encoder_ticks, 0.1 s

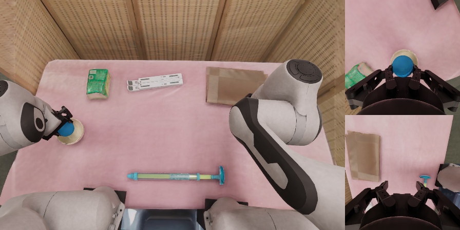R joints 3 -35 -5 -164 -4 129 42, 327 -260 224, 0 0 -100, -100 -8 0, 85. L joints 7 -15 32 -168 13 154 105, 279 437 115, 2 -2 -100, -83 56 -3, 52. Camera 81 -10 878, 36 1 -93, 8 -100 2
2082,1654,1988,185,2004,3518,2524,85,2129,1882,2407,142,2198,3806,3242,52

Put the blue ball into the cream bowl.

2082,1654,1988,185,2004,3518,2524,85,2138,1896,2397,159,2226,3795,3207,11
